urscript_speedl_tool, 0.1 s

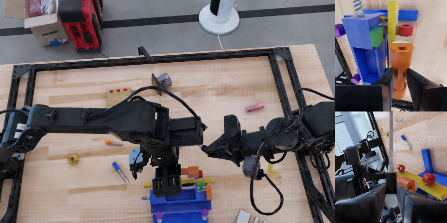R 99 697 229, -90 44 -3, 43 86 -27, 16. L 9 732 192, 26 95 -18, -6 20 98, 16. Camera 904, -1 90 44, 100 1 0

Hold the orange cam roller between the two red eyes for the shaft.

speedl(in_tool([-0.072, 0.043, -0.150, -0.11, -0.47, -1.18]), a=5) # right
rq_move(255) # right
speedl(in_tool([0.000, 0.000, 0.000, 0.00, 0.00, 0.00]), a=5) # left
rq_move(255) # left
